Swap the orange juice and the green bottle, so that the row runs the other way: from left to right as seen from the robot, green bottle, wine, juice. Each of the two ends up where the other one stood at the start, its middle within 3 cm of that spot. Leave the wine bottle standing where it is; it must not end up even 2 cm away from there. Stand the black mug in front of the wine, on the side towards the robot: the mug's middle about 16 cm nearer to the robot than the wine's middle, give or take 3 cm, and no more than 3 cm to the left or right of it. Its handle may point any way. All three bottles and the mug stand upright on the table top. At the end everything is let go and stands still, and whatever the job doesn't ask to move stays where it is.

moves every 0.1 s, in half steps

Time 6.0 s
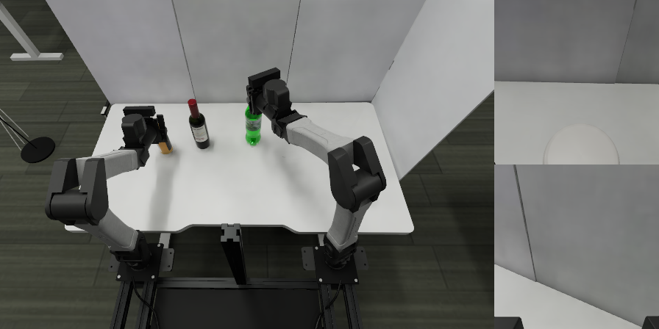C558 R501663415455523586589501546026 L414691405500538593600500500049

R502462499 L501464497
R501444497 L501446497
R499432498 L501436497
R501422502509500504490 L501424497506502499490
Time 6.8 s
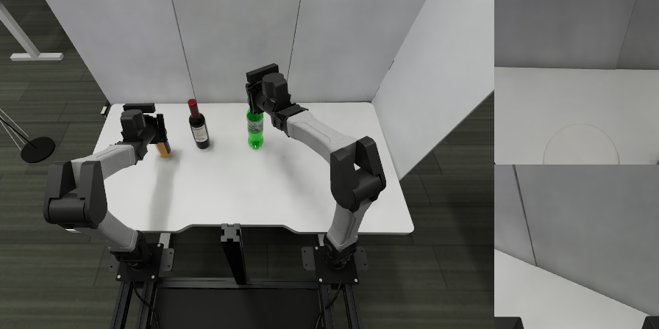C558 R502663413457534583589501546026 L414692403500547588600500500049

R497420511523500512490 L501424518522502499490
R497420511523500512490 L501424518522502499490
R495420512523500512490 L499426519523500501490
R493422508522500511490 L501438518521500500490
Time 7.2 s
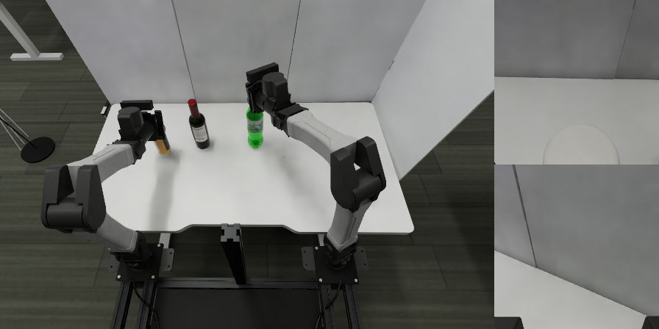C558 R502662414456533584589501546026 L414685404500543590600500500049

R495428507522500511490 L501462513513500499490
R497438506519500510490 L500486509507500501490
R500448504517500509490 L500500504
R501458502513500507490 L500502504
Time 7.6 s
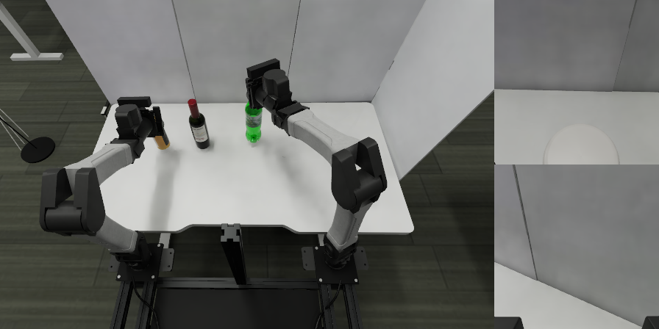C558 R501657415456526586589501546026 L414682405500539592600500500049

R500472500509500504490 L499504503
R499488498 L501506502
R500504500 L500508500
R500514500 L499510498
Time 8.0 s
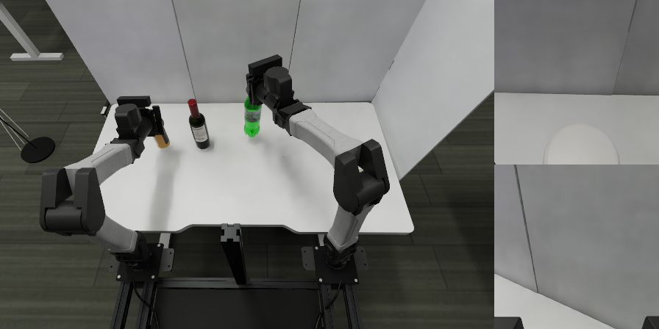C558 R501652415455521587589501546026 L414681405500537593600500500049

R500516500 L499510498
R500516500 L501510497
R502516499 L501512497
R500516500 L499510498
R500516500 L501510497
R502514499 L499510498
R500514500 L499510498
R500514500 L501510497
R500514500 L499510498
R507514487 L511510491497502499490
R510514474 L524510486497506499490
R523514443495498498490 L552508471497512499490
R533504415 L576508455497516499490
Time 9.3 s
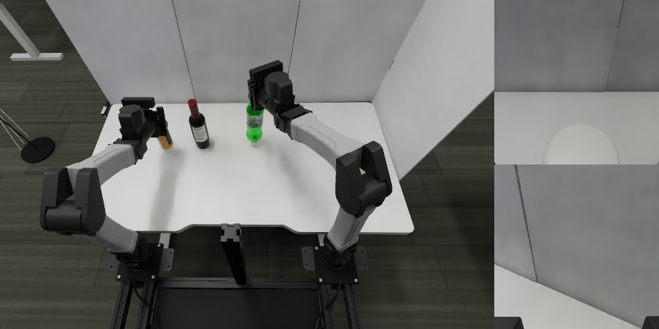C558 R504657411456526586589501546026 L420683404504539592600500495049

R542486387500494500490 L602502436500520500490
R545472372504494503490 L616486428503522498490
R543476364501492502490 L619476434505522497490
R540494363498490501490 L616476445505520497490
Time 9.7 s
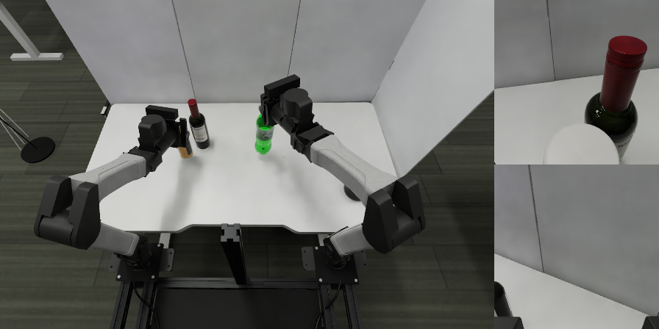C558 R512651392454521586588500547026 L442683395521539590597500477049

R531524379494490497490 L610486459501516497490
R528550395490492494490 L607494470499516498490
R516574427487492493490 L600494490499512498490
R508584449486494492490 L595494511499512498490
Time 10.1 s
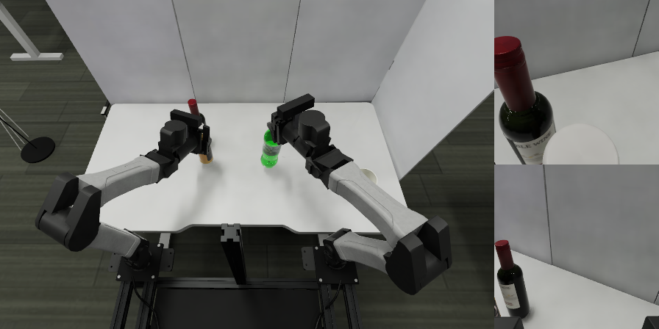C558 R518654377452520585587500549026 L462684389534540585593500462049

R501578472487496493490 L604486538501512497490
R496562484491496496490 L613476554503514496490
R492538490 L620470571504516495490
R491522496 L621470577504518495490
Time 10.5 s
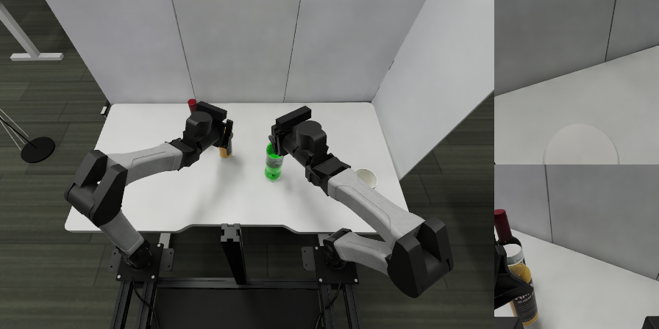C558 R519663374453527584587500549026 L481684397543539582589500454049

R490510499505496504490 L618476581503520496490
R492510498 L616484577499522498490
R491510496 L604498563498524501490
R491510496 L592512550495522503490
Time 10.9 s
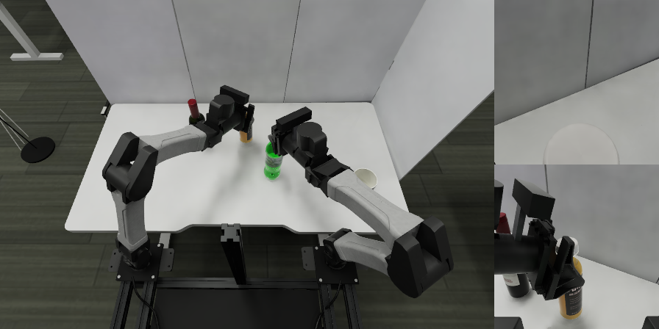C558 R519663374452525584587500549026 L500682412551535579584499446049

R493510495 L561532528494518506490
R493510495 L542548513494514506490
R493510495 L519548501494510506490
R495510496 L514538501497508504490
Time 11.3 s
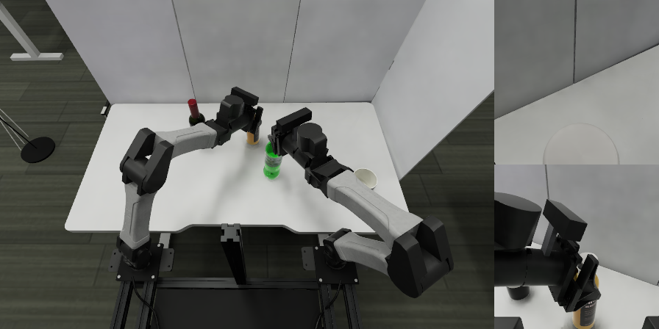C558 R518663374452524584587500549026 L505691414553540575582499442049

R495510496 L510518501500506500490
R497510495 L510506501503506498490
R498510497 L509506500
R498510497 L506506499
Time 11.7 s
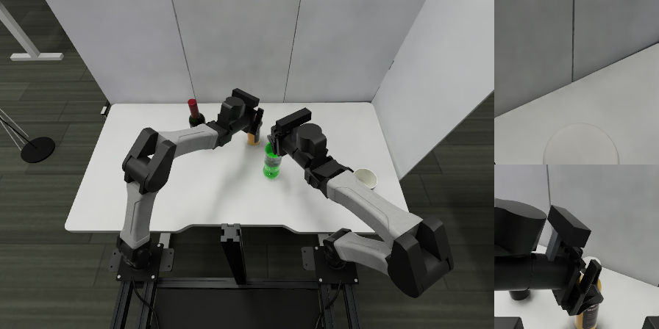C558 R518663374452523584587500550026 L506692415554539575581499442049

R498510497 L505506497
R498510497 L505506497
R499510498 L503508498
R501510497 L503508498
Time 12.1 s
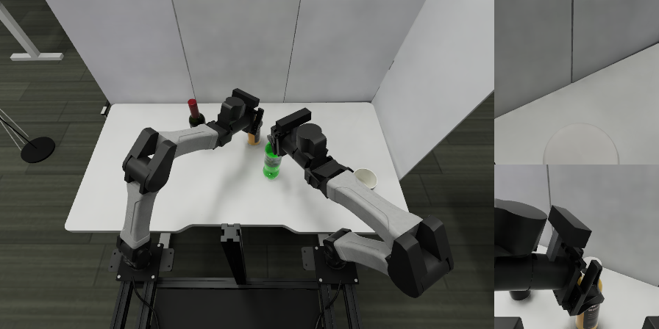C558 R518663374451523584587500550026 L507692415555538574581499441049

R501510497 L503506496
R501510497 L501506497
R501510497 L499506498
R501510497 L499506498
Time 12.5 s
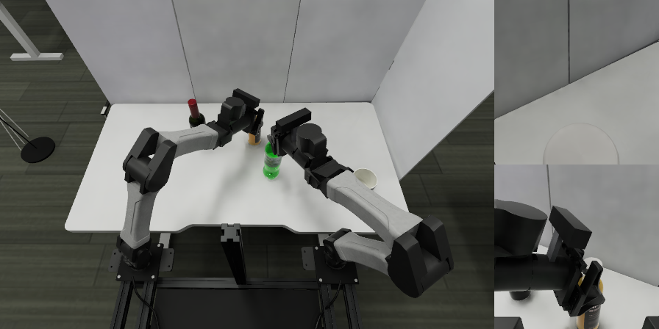C558 R518663374451523584587500550026 L507692415556538574580499440049

R501510497 L499506498
R501510497 L497506499
R501510497 L497506499
R501508497 L497506499
R499508498 L497506499
R501508497 L497506499
R501508497 L497506499
R501508497 L497506499
R501508497 L497506499
R502508499 L497506499
R502508499 L497504499
R501508497 L499506498
R502508499 L499506498
R502508499 L499504498
R502508499 L497504499
R502508499496500497533 L499504498498500501526
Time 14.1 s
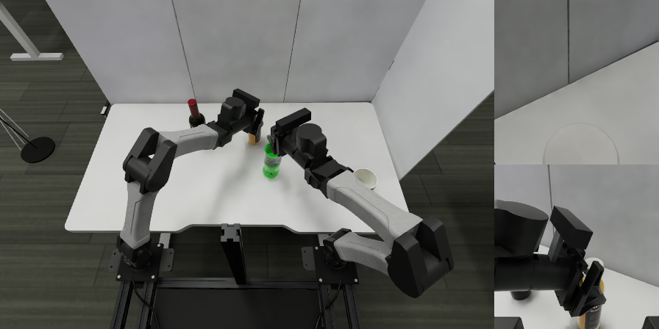C558 R518663374451523584586500550026 L507692415556538574580499440050

R501508497497500499533 L499504498498500501526
R499506498497500499531 L499504498498500501525
R504504503499504498510 L496508497497498502505
R506498506 L495510496
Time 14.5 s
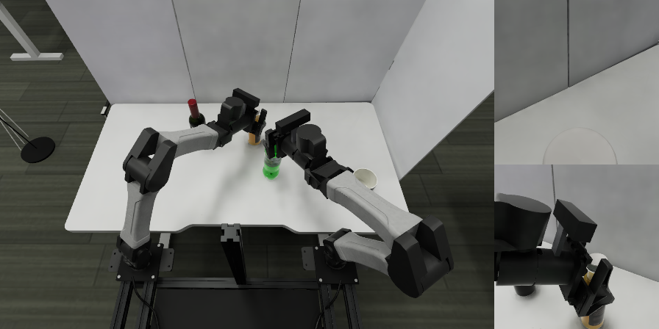C558 R517664373449525583586502552059 L508691415557536574580499439074

R506496506 L495512496
R506496506 L495510496
R505496504 L495510496
R503496505 L495510496
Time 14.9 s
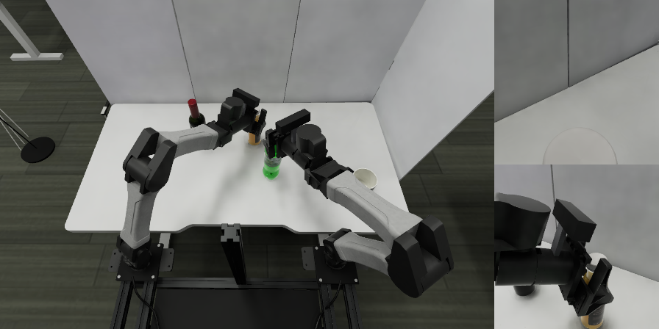C558 R517665373450525583586501551058 L508691415557536574580499439074

R510496490 L487508484
R518494474 L480506472
R539494439 L461496446
R557494413499502498500 L448462428
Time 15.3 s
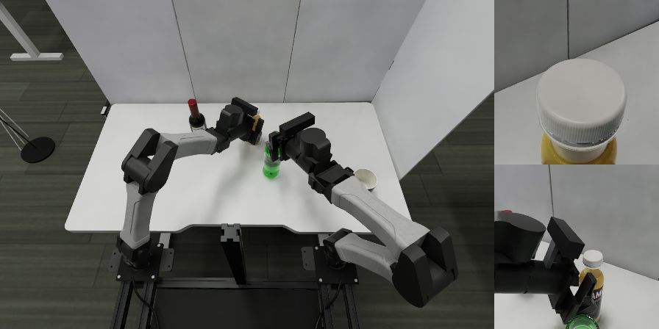C558 R521663368451524584586501550058 L502701408554546570580499440074

R574504411492510493500 L452410414513504490500
R585518423484518488500 L465372412522508483500
R601544443471530482500 L490356409529516477500
R617562455461540479500 L511362400529522477500
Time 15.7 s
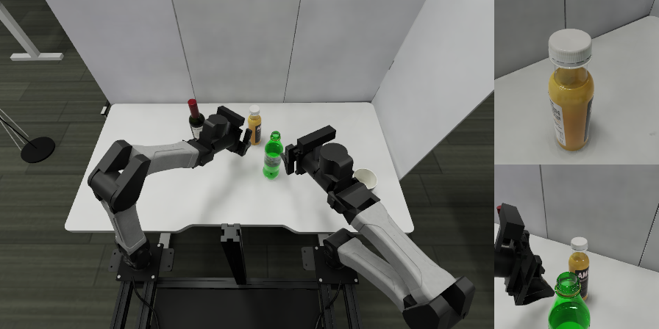C558 R530661357456525586589500546058 L494694394555545570579499439074

R630560462456548479500 L527370389526526476500
R632542461458550482500 L530376378524530477500
R630526457460550486500 L532380377522530478500
R627522457462550489500 L533382379521528479500
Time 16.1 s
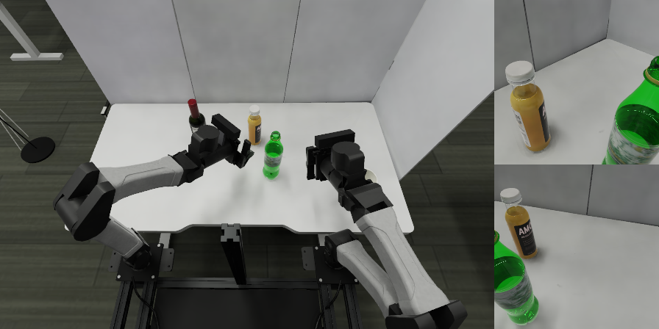C558 R554670352487550586599497516058 L498677373569532565569499427074

R623526454461548492500 L529398397518524483500
R618530453459546493500 L520422409511518487500
R613530453457542497500 L509452433508512493500
R607528454456538499500 L502470451503508496500
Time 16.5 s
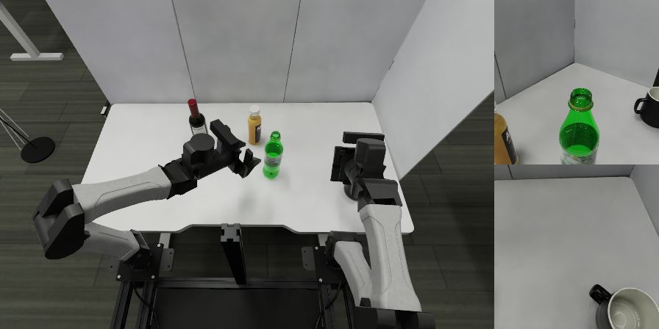C558 R576674346516567573598494483058 L503665359579522558559499419074

R603524459461534504500 L494482473
R599518461463532504500 L490486487
R584512469472526507500 L489486492
R570506477476520506500 L489484492
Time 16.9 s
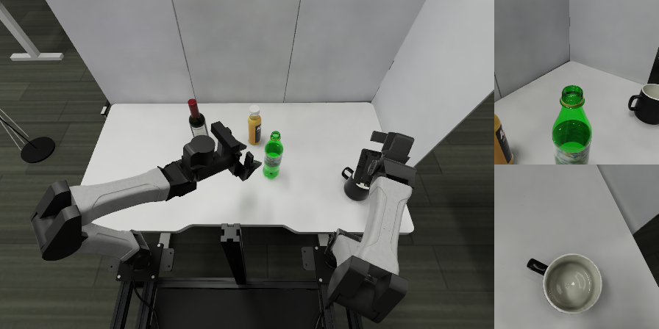C558 R593680339529582549591491461058 L503665357579523556558499419074

R548498487487512505500 L492482493
R536494494490506503500 L492480493
R519490501 L493482495
R510486506 L496488497
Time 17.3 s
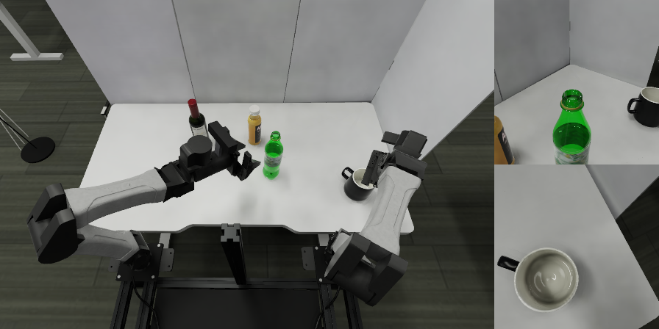C558 R598681336530586541589490455058 L502663356580521557558499419074

R505484509504496500500
R505484509506496499500
R505486509506496499500 L500504500
R505486509506496499500
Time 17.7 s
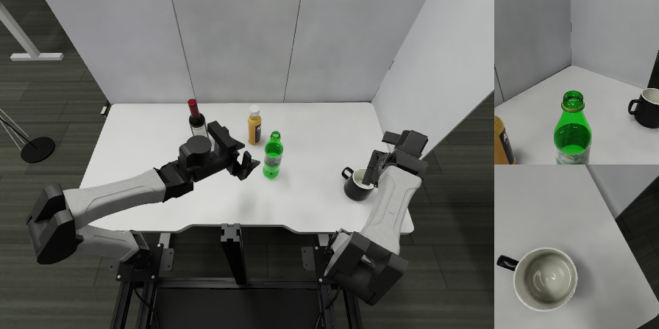C558 R598681336530586541589490455058 L502662356579521557559499419074

R503486510504496500500
R502488508
R500496504
hold
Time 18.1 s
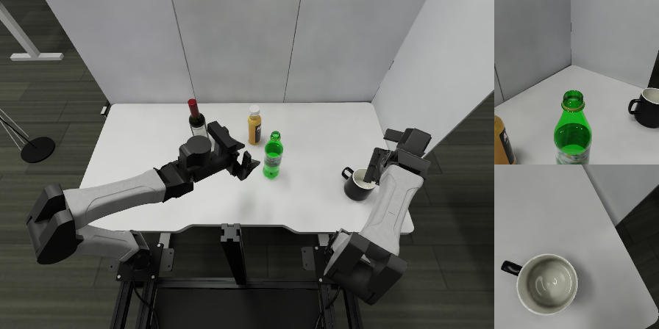C558 R599679338530585544590491457058 L502662356579521557559499419074

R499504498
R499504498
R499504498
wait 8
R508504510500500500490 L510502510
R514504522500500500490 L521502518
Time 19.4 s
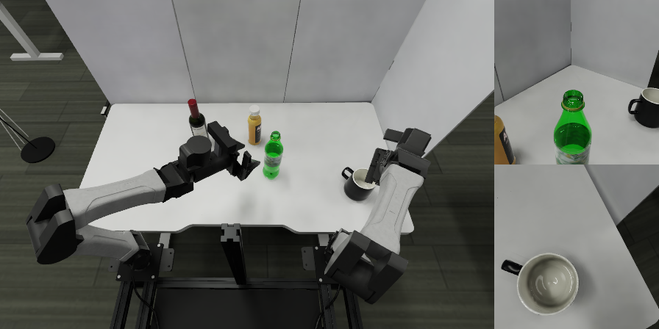C558 R599680338529586542590491457048 L502663356579522557559499419074

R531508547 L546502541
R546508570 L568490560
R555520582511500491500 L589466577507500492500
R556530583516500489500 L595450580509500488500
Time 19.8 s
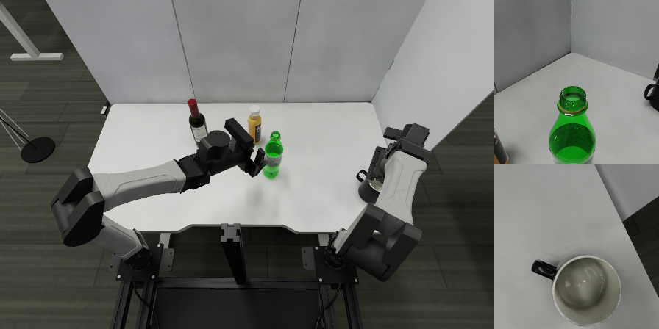C558 R603686343525590537590492457048 L512670363578529556559499419074

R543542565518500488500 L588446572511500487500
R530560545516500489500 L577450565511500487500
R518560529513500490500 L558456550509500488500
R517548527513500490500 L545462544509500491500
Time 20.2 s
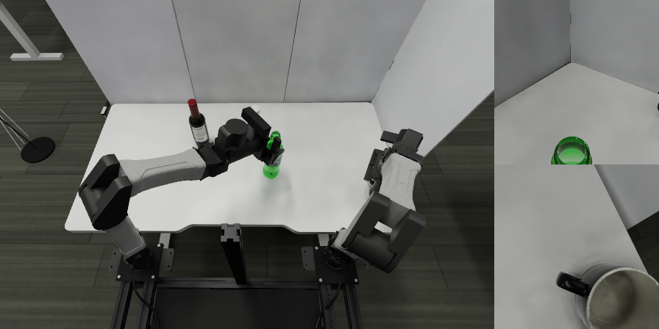C558 R605694346526588538590492457048 L522668371578526557559499419074

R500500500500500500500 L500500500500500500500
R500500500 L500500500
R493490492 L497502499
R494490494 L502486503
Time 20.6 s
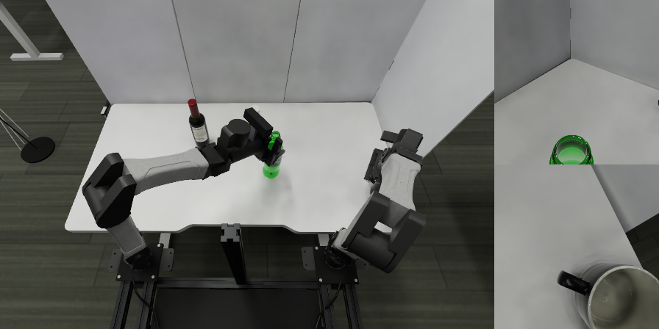C558 R605694347527588539590491457048 L522670371578528556559499419074

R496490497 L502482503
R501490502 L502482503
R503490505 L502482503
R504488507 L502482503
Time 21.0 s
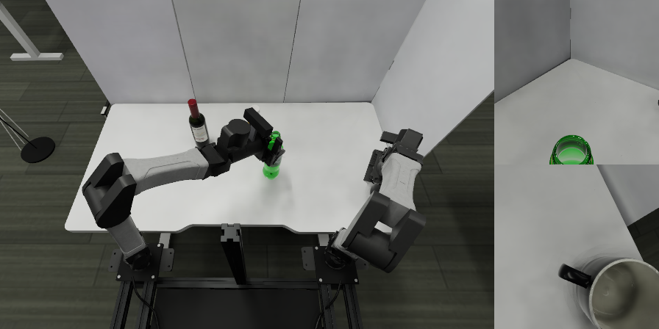C558 R604694346526589537590492457048 L522670371578528556559499419074

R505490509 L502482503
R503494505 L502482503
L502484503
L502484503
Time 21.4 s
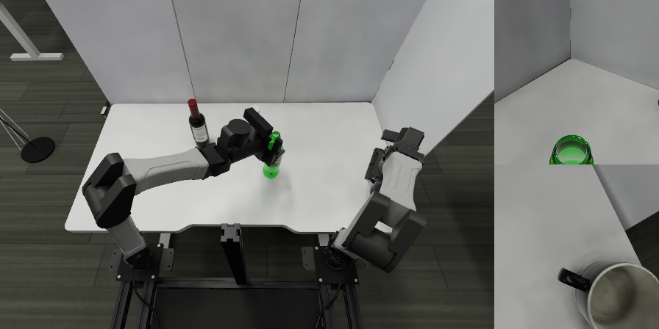C558 R605693346526589538590491457048 L522670371578528556559499419074

L502484503
R500486500 L505476509504500495500
R500470500 L509468511505500493500
R506440499503502498500 L512460518509500491500
R511418496503504498500 L516460521509500491500
